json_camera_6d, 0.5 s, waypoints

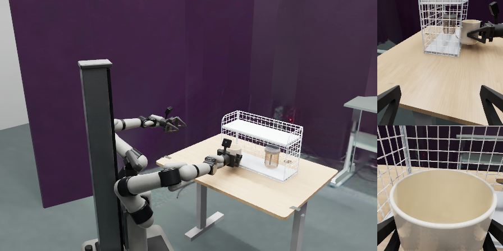R 241 155 1856, 59 -19 78, 80 20 -56, 80. L -48 12 2124, 88 24 -41, -47 30 -83, 89. Base. Camera 857, 0 -94 -34
{"right": {"position": [0.241, 0.155, 1.856], "rotation": [0.051, -0.960, -0.275, 0.802, 0.204, -0.561], "gripper": 0.080}, "left": {"position": [-0.048, 0.012, 2.124], "rotation": [0.079, -0.920, -0.383, -0.469, 0.305, -0.829], "gripper": 0.089}, "base": [0.000, 0.000, 0.000]}

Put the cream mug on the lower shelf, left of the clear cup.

{"right": {"position": [0.287, 0.154, 1.868], "rotation": [0.049, -0.958, -0.284, 0.748, 0.224, -0.624], "gripper": 0.065}, "left": {"position": [-0.048, 0.012, 2.124], "rotation": [0.084, -0.919, -0.386, -0.476, 0.303, -0.826], "gripper": 0.090}, "base": [0.000, 0.000, 0.001]}
